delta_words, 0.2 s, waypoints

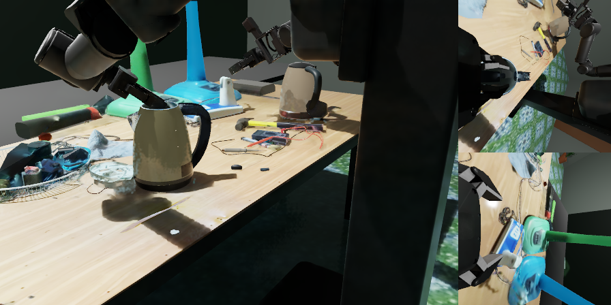R 15 242 1572, -77 56 31, 37 -1 93, 107. L -171 232 1007, 78 58 23, 28 0 -96, 34. Camera 436, 0 33 94, 100 0 0

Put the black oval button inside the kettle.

L right 20 up 22 away 7 tipnear 1 tipleft 4 open 2
